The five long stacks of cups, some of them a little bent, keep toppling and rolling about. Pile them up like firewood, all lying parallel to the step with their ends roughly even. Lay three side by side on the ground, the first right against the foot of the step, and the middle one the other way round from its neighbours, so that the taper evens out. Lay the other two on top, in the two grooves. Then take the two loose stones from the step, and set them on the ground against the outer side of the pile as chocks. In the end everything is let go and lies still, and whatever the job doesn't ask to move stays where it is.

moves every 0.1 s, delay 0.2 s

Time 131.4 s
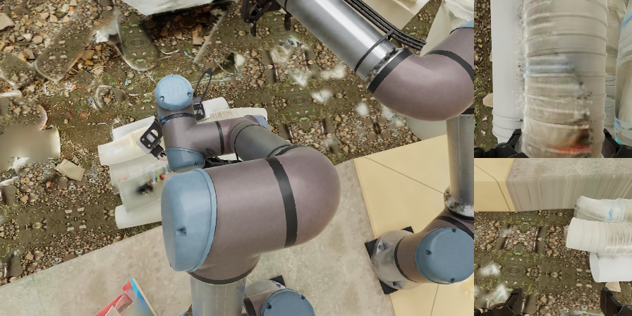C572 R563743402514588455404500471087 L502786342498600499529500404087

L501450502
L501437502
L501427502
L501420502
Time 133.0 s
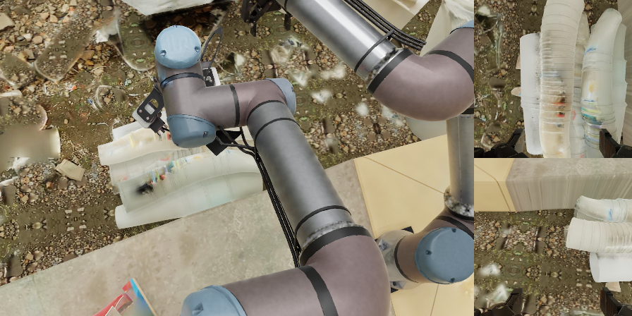C572 R563743402514588455404500471087 L503741343498600499529500404087

hold
L500502500
L500502500
L500502500
L500502500
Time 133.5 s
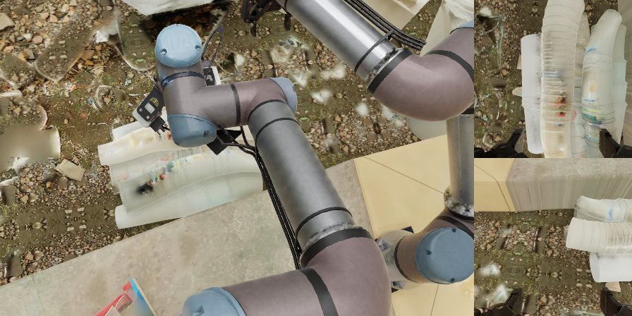C572 R563743402514588455404500471087 L503741343498600500529500404087

L500502499
hold
hold
hold
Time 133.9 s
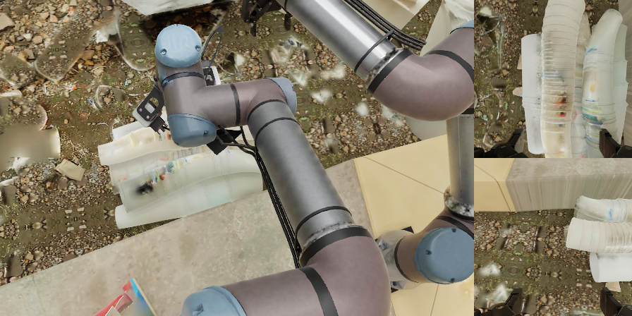C572 R563743402514588455404500471087 L503741343498600499529500404087

hold
hold
hold
hold
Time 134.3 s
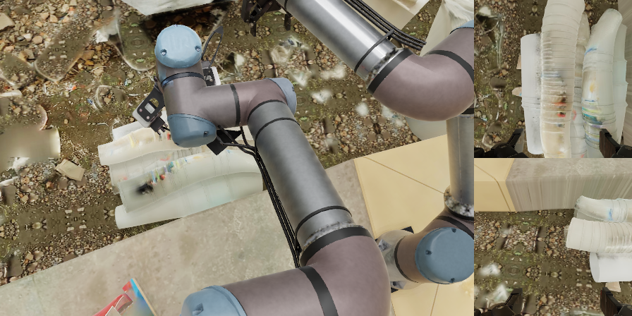C572 R563743402514588455404500471087 L503741343498600499529500404087

hold
hold
hold
hold
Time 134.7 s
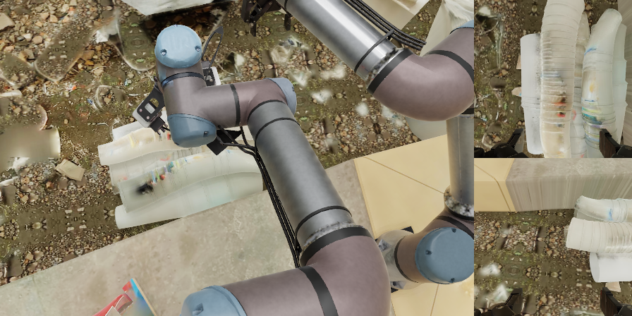C572 R563743402514588455404500471087 L503741343498600499529500404087

hold
hold
hold
hold
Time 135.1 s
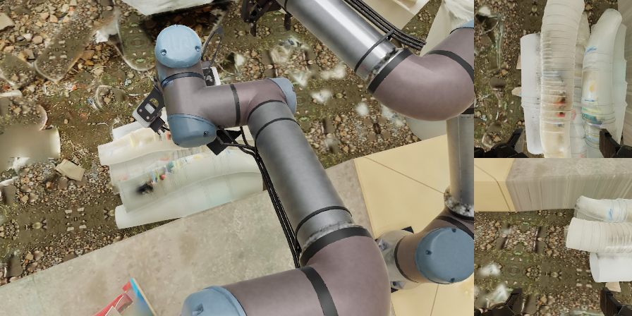C572 R563743402514588455404500471087 L503741343498600499529500404087

done
